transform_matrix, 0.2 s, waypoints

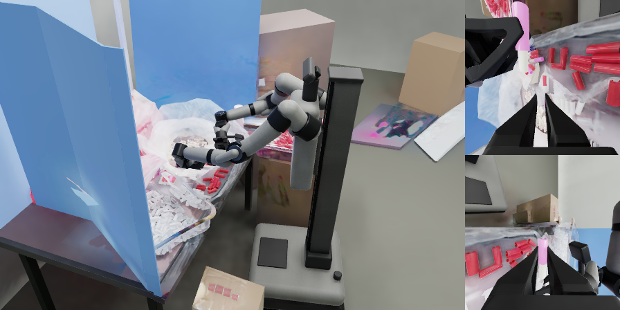R 350 -62 134, -22 83 -51, 15 55 82, 14. L 444 -62 111, -29 -73 -62, 10 62 -77, 13. Camera 78 1514 1246, 12 -82 -56, -99 -14 0
right matrix: -0.964 0.147 -0.220 0.350 -0.106 0.550 0.829 -0.062 0.243 0.822 -0.515 0.134; gripper: 0.014
left matrix: -0.952 0.101 -0.289 0.444 0.286 0.625 -0.727 -0.062 0.107 -0.774 -0.624 0.111; gripper: 0.013

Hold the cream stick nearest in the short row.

right matrix: -0.964 0.130 -0.230 0.351 -0.125 0.545 0.829 -0.051 0.233 0.828 -0.509 0.134; gripper: 0.000
left matrix: -0.934 0.113 -0.339 0.429 0.342 0.558 -0.756 -0.071 0.104 -0.822 -0.560 0.117; gripper: 0.000
